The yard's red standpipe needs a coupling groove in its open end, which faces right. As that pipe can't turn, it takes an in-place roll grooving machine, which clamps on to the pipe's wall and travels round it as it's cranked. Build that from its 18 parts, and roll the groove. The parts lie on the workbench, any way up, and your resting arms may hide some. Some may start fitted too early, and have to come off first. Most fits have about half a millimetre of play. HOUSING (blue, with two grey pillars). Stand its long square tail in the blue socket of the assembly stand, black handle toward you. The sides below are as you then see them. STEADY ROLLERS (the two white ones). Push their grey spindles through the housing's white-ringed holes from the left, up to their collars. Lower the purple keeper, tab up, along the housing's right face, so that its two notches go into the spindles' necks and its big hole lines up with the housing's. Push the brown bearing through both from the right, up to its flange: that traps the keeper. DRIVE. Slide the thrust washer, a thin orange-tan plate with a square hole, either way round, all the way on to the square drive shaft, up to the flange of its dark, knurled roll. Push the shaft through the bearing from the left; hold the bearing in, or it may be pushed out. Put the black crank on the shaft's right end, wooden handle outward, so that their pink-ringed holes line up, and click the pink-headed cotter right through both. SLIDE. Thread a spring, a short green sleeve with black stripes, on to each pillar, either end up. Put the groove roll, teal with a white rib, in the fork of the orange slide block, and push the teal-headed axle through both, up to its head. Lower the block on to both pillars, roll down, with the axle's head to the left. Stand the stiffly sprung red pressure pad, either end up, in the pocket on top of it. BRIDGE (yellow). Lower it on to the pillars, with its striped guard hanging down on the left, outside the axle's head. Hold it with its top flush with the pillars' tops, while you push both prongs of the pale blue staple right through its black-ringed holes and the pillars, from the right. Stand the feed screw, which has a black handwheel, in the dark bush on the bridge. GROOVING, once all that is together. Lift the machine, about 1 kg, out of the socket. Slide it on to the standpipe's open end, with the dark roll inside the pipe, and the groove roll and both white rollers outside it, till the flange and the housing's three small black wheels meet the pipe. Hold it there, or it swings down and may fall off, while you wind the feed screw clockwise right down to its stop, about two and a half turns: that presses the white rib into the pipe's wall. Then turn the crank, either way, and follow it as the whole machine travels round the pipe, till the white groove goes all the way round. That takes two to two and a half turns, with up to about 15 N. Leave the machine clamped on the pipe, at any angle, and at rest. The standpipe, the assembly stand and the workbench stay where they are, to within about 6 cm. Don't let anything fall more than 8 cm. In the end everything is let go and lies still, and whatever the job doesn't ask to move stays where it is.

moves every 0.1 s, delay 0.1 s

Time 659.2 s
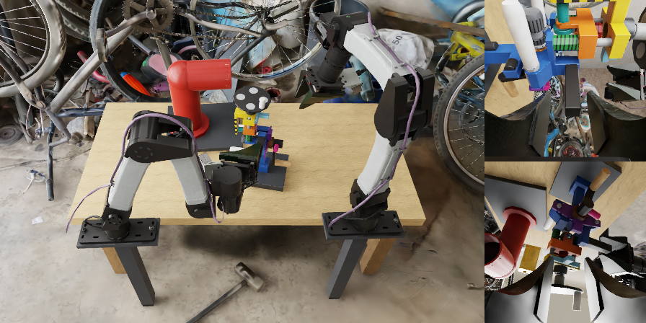C548 R543680464477597509522515404037 L513702441519501598500400501043

L512499512
L511501510
L511501510
L510499510
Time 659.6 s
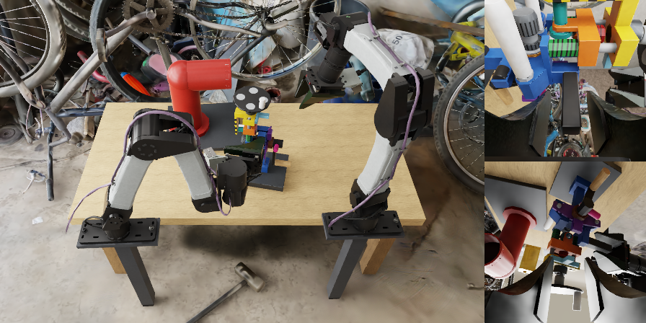C548 R543680464477597509522515404037 L516702446519501598500400501043

L510498511
L509498510
L508498509500500498500
L505498505
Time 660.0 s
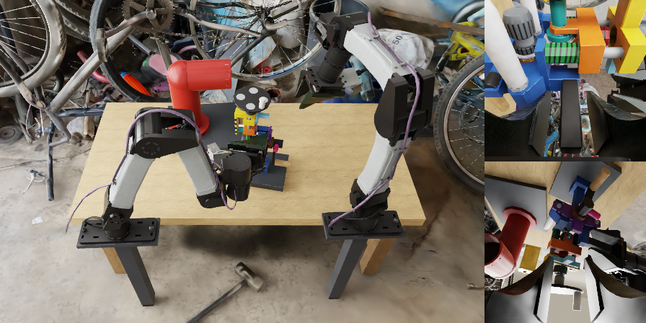C548 R543680464477597509522515404037 L518702449520501598500400501043

L503498503
L500499502
hold
hold
